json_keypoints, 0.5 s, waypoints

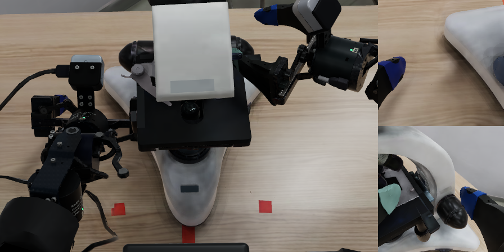R 428 -72 227, 50 85 -18, 86 -51 0, 71. L 439 137 63, 80 -4 -60, -5 -100 -1, 100. Camera -70 9 818, 52 -1 -85, -2 -100 0
{"right": {"points": [368.8, -173.6, 249.5, 389.3, -48.9, 227.4, 467.7, -94.9, 227.4]}, "left": {"points": [342.8, 141.8, 134.3, 436.0, 77.6, 62.4, 441.9, 197.3, 63.0]}}

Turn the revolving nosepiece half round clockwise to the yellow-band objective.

{"right": {"points": [373.9, -158.9, 249.0, 393.9, -34.2, 227.0, 471.8, -79.2, 226.7]}, "left": {"points": [335.9, 138.2, 124.9, 424.6, 72.9, 48.3, 431.7, 192.7, 48.4]}}
